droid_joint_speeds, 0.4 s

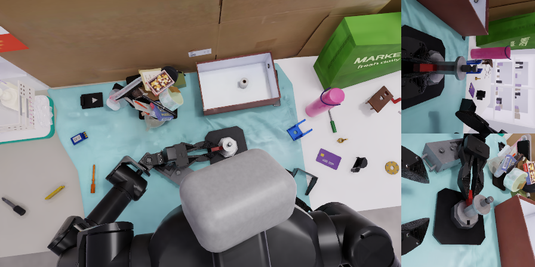R joints 71 -27 5 -148 -26 27 2, 134 -94 84, 53 49 -69, 30 -87 -39, 59. L joints 4 39 -42 -93 13 -17 -41, 244 -25 50, 9 -96 -25, -100 -9 0, 13. Camera 139 44 1116, 16 -2 -99, -12 -99 0

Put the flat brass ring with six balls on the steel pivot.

[0.53, 0.08, -0.77, -0.08, -0.33, -0.15, 0.13, 0.28, 0.11, 0.24, 0.11, -0.08, 0.15, -0.13, -0.06, 0.69]
